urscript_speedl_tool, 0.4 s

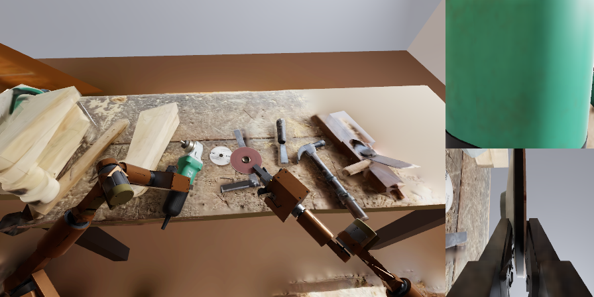R 102 541 333, -61 0 80, 0 -100 -1, 4. L -142 642 332, 39 87 30, 91 -32 -27, 67. Base. Camera 681, 0 79 61, 100 0 0

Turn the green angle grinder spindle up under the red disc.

speedl(in_tool([0.082, 0.022, 0.189, -0.01, 0.45, 0.01]), a=5) # right
rq_move(255) # right
speedl(in_tool([-0.011, 0.031, 0.010, 0.80, -0.01, 0.32]), a=5) # left
rq_move(177) # left
set_base([0.000, 0.000, -0.001])
